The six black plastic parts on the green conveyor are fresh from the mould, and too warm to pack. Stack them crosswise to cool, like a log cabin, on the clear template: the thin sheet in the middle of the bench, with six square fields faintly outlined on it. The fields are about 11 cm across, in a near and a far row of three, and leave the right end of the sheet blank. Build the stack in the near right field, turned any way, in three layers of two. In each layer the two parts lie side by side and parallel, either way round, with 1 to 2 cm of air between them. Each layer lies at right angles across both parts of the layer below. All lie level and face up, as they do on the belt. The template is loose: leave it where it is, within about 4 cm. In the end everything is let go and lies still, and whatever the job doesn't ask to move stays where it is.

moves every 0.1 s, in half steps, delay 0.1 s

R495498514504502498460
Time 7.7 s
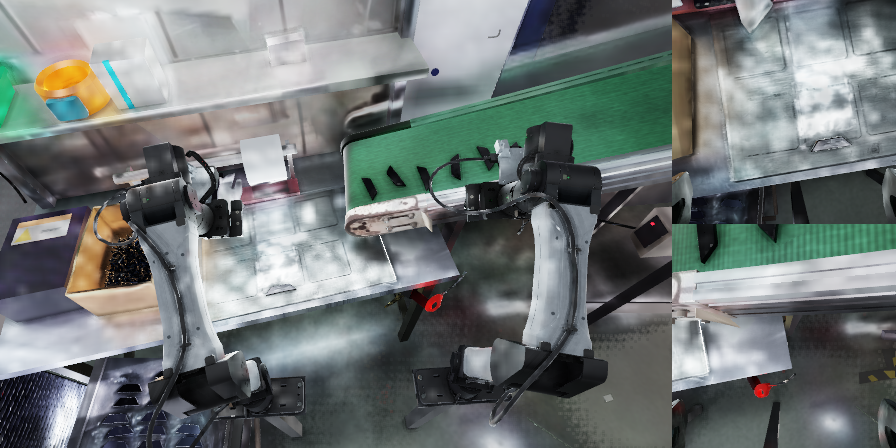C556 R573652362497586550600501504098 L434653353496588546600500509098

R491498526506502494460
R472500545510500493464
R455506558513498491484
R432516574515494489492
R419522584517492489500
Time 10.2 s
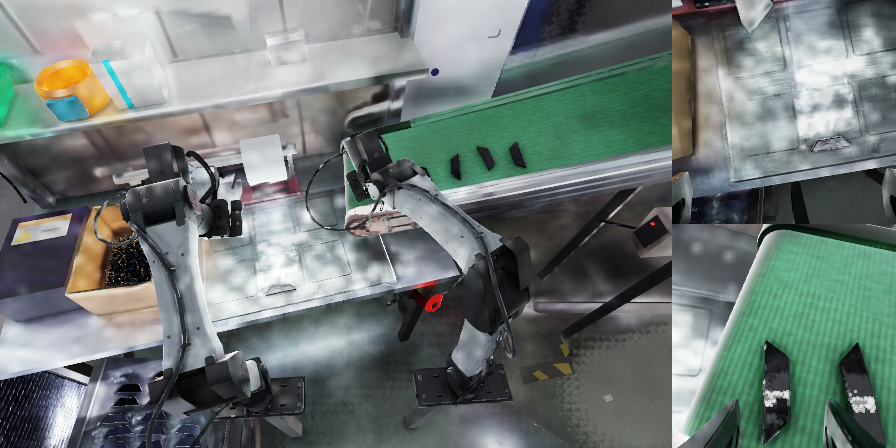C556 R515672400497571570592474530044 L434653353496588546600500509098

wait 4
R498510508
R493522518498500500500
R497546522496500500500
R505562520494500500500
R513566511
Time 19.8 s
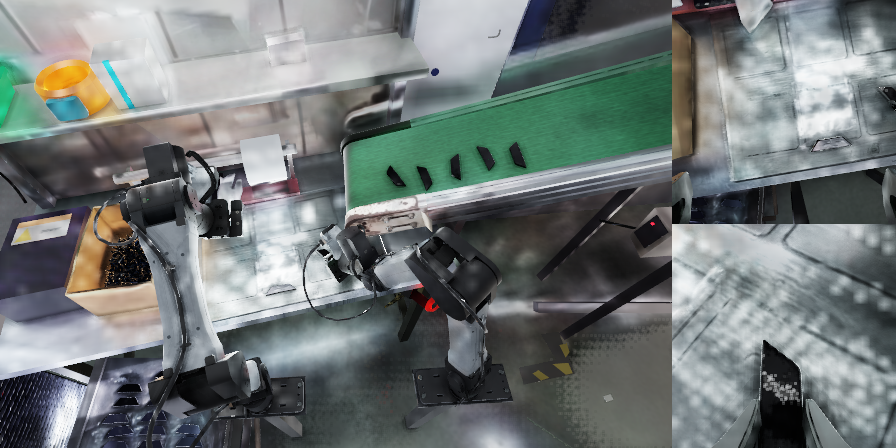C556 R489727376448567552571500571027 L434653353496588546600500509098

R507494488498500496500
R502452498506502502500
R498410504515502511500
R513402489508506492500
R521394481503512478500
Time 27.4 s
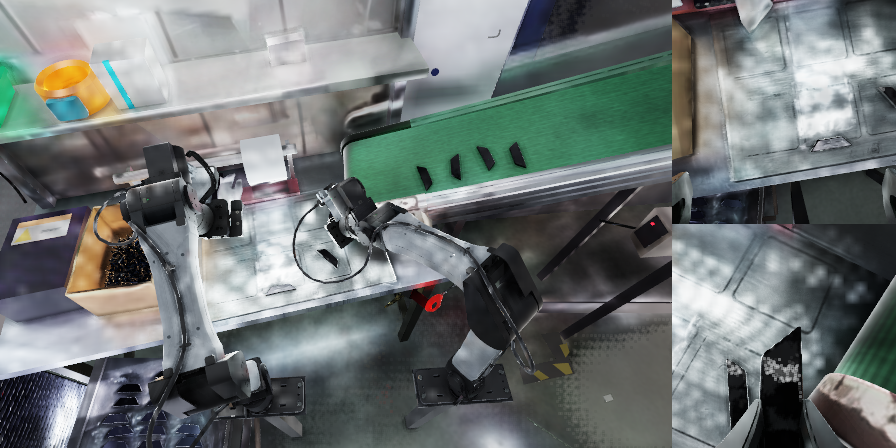C556 R495694378468578554577489562020 L434653353496588546600500509098

R406578461502478534500
R412584463500478532500
R417560474502480530500
R421536484504482528500
R432508500509488526500
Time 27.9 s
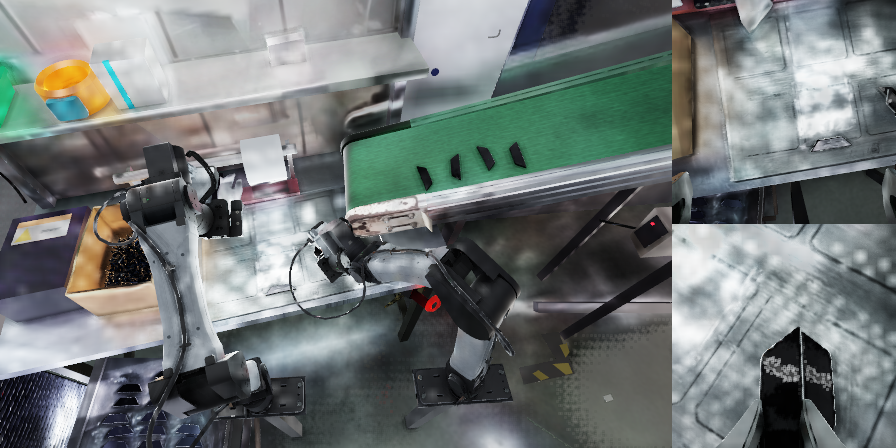C556 R485719368456578545571499570020 L434653353496588546600500509098

R445498509511492525500
R478508507505498510500
R504522506500504498500
R506514506
R498504504
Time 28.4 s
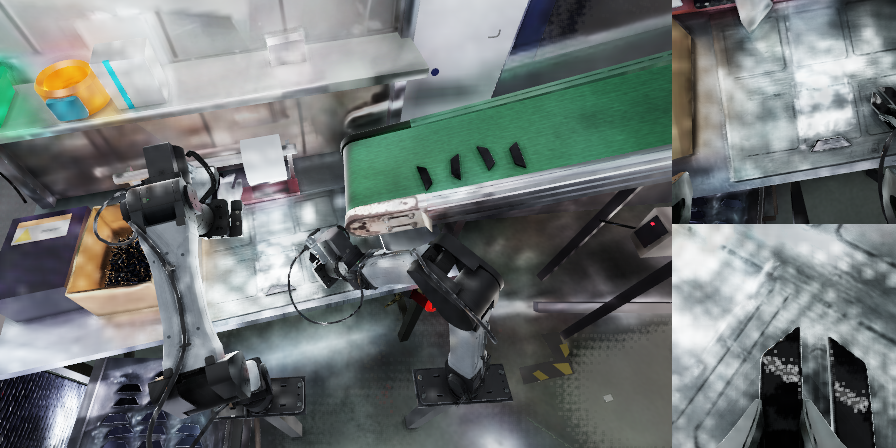C556 R483725368453576545570501572020 L434653353496588546600500509098

R494494504
R492492504
R492492504
R492492504
R492492504
R492492504
R492492504
R492492504
R494492506
R494492506
R494492506
R494492504
R496494504
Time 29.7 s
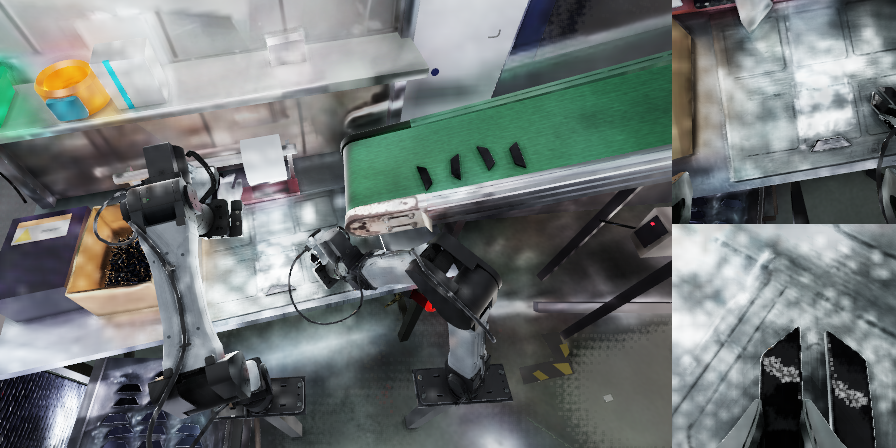C556 R483726368454576545570501571020 L434653353496588546600500509098

R498496502
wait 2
R500506500
R502514498498500498500
R502518496
R504522494496500496500
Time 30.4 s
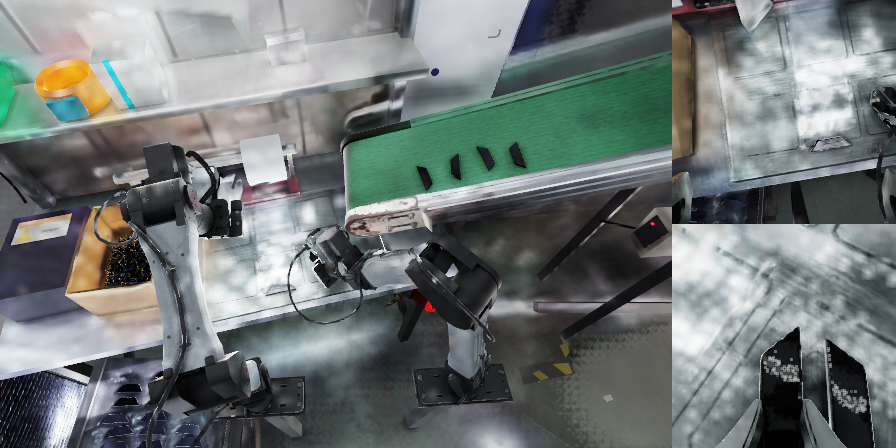C556 R482725369453576546570501571020 L434653353496588546600500509098

R504514496496500496514
R504508498498500498509
R502496500
R500488500502500502500
R496454504508500508500
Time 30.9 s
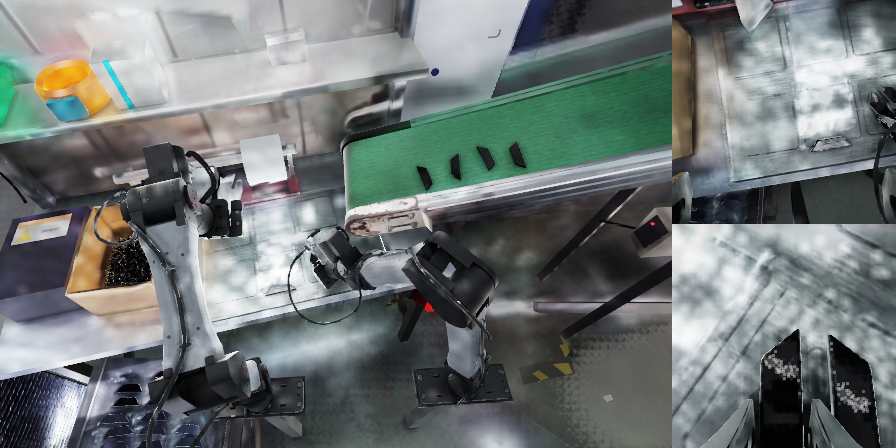C556 R482727369454576545570501571029 L434653353496588546600500509098

R492420508513500515500
R528408500506510500500
R567414488497520484500
R597412483491528474514
R615410480490532471514
